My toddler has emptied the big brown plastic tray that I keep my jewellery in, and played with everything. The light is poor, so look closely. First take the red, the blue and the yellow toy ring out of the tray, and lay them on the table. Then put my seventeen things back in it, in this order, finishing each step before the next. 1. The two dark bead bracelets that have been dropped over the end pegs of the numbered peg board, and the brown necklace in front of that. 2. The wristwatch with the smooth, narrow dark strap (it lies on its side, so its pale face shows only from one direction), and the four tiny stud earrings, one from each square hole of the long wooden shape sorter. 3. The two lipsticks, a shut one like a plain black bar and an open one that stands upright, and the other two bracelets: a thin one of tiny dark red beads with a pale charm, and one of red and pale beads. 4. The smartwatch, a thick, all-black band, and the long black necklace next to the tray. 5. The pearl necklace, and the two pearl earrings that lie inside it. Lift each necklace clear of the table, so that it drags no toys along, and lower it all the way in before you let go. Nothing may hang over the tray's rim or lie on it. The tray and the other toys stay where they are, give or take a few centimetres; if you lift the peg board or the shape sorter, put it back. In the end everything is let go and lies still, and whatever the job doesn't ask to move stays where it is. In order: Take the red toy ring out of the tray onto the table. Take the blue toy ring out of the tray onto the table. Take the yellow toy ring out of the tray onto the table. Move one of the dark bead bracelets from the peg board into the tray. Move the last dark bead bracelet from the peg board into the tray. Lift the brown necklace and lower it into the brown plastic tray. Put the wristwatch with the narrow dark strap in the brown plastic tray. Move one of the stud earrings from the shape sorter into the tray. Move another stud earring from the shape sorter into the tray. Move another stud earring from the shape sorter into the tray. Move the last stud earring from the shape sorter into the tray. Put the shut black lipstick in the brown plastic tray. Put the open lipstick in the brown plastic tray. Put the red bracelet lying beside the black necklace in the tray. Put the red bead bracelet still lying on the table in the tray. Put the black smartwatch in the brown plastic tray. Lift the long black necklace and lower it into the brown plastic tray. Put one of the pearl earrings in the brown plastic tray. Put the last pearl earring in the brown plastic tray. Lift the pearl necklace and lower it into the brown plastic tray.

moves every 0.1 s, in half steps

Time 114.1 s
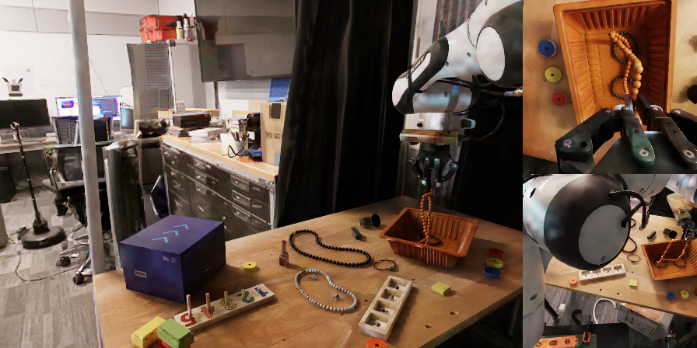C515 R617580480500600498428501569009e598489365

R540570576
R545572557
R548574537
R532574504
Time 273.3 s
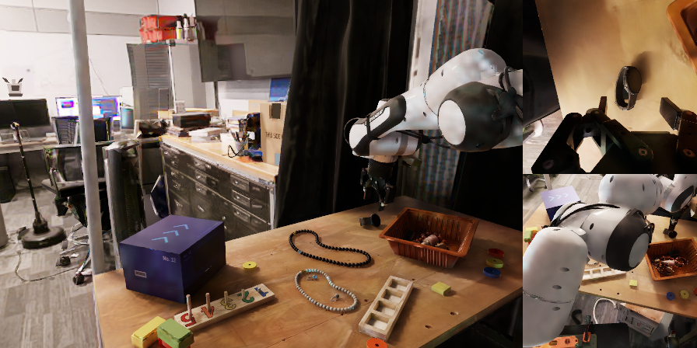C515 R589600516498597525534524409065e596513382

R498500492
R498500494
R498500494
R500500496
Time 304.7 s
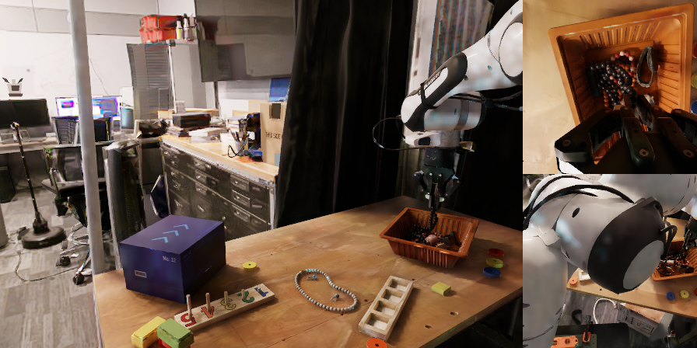C515 R620591481500600500568500426010e609490367

R460560432
R473540450
R479536455
R482532463
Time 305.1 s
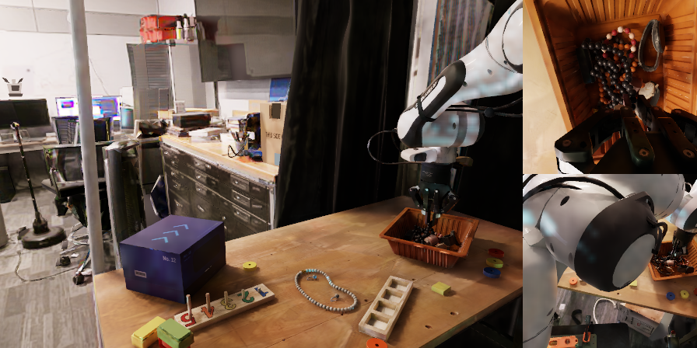C515 R615599474500600500568500427010e607487364

R482530465
R485524473
R487520477
R489514483
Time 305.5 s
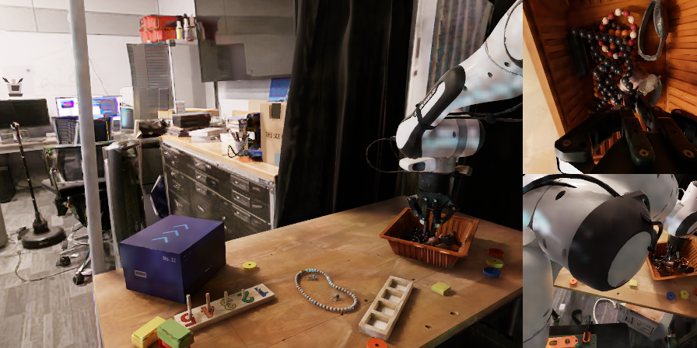C515 R613604469500600500568500427010e606486363

R491512485
R491510487
R493510490
R493508490
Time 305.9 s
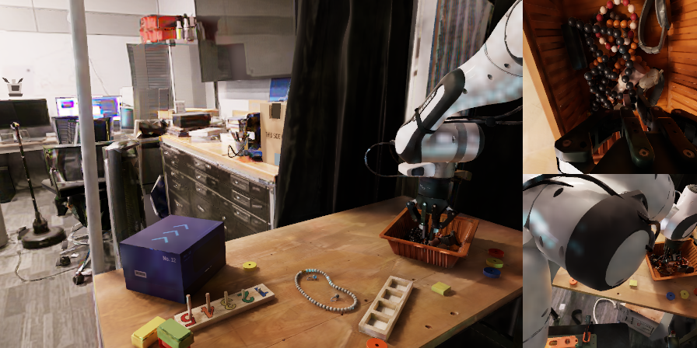C515 R611607467500600500568500427010e606485362

R492508492
R494506494
R496504496
hold
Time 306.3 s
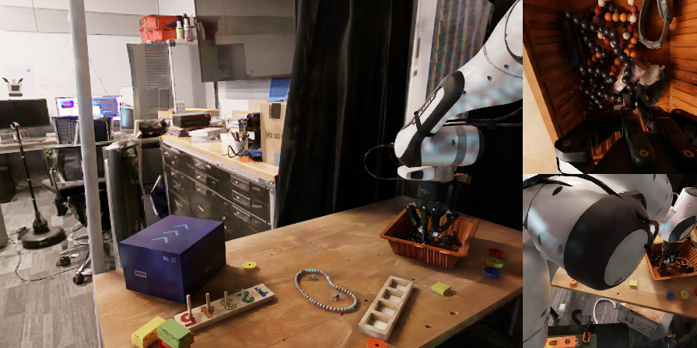C515 R610608466500600500568500427010e606485362

hold
hold
hold
R498498502500498500520
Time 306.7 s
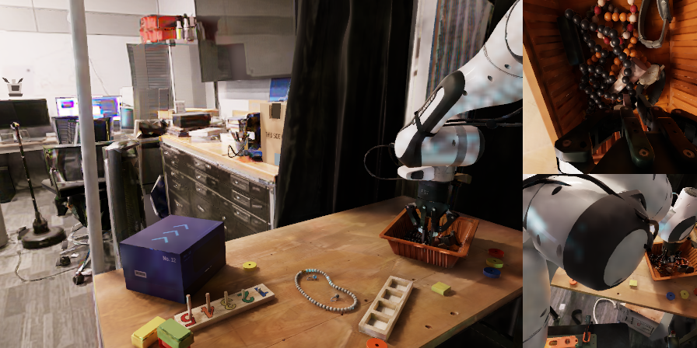C515 R610608466500600500568500427010e606485362

R498498502500500500520
R500498502500500500520
R502498502500500498511
R504498502
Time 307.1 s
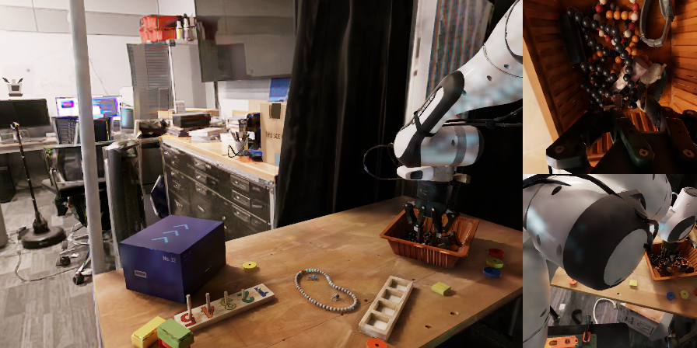C515 R610608466499600500568500427031e606485362

R504498502
R504498502
R504498502
R504498502
R504498502
hold
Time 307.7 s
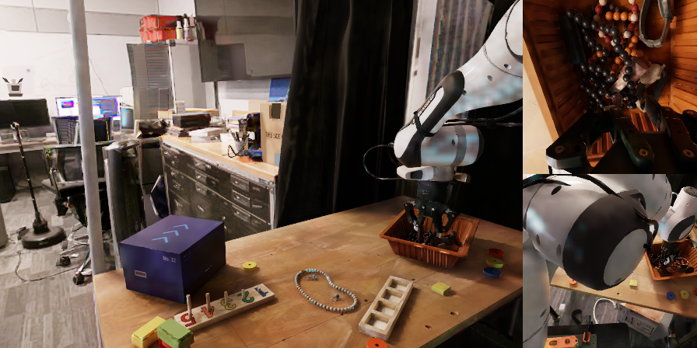C515 R610608466500600500568500427031e606485361

hold
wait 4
R496476500
R494452498
R477432485
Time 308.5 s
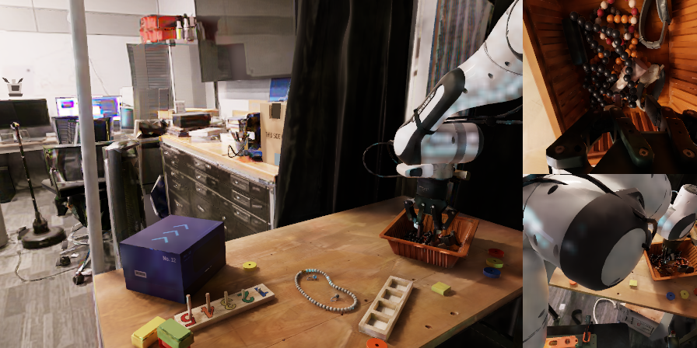C515 R610605466501600501568500427031e605484360

R464422472
R442436455498502502495
R429458442498504502495
R422482430
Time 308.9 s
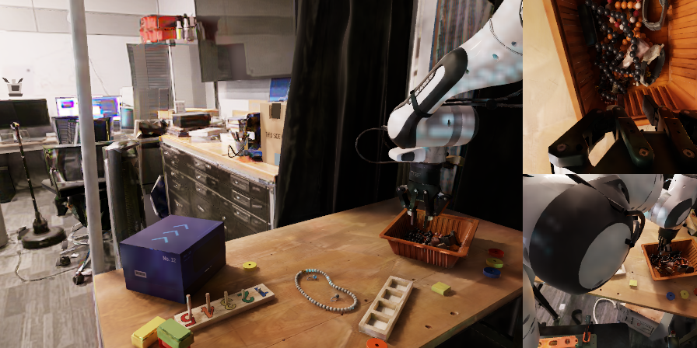C515 R602595463500600502567501426025e604480354

R420498423496504500500
R418502423
R420502427498504502500
R420502431
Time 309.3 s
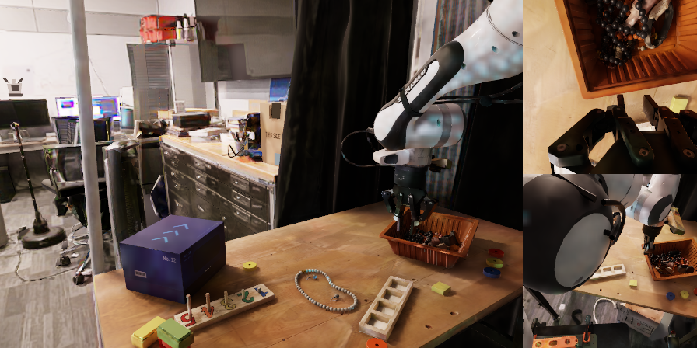C515 R589595454501600499566499425025e602476348

R422500434502506502500
R423500436502506500500
R423500436
R421500436504504500500
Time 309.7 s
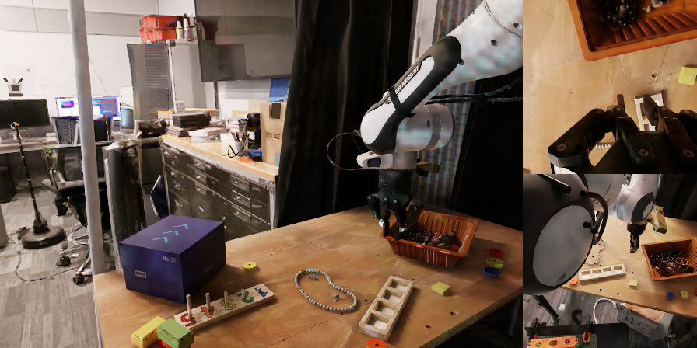C515 R576595445501600498564498423025e600474343

R421500437
R423500438504504502500
R423500438
R425500438502506502500
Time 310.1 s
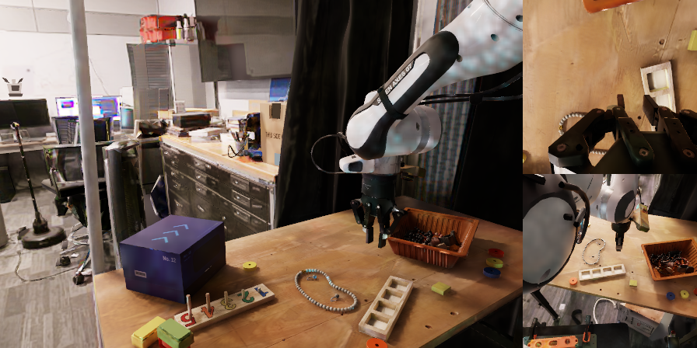C515 R564595437500600499563499422025e598472339

R423500440
R423500440
R423500442504504500500
R423506442504506500500
